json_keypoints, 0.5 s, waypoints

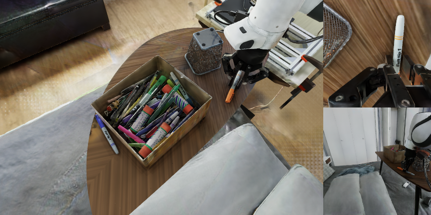R 435 151 17, 14 5 -99, -34 94 0, 23. Camera 848 274 581, -30 -34 -89, -74 67 -1
{"arm": {"points": [418.4, 145.3, 135.9, 442.0, 130.9, 17.2, 427.3, 171.2, 17.2]}}

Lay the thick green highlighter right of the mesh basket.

{"arm": {"points": [465.0, 125.8, 240.3, 485.6, 110.6, 121.1, 470.9, 150.9, 121.1]}}
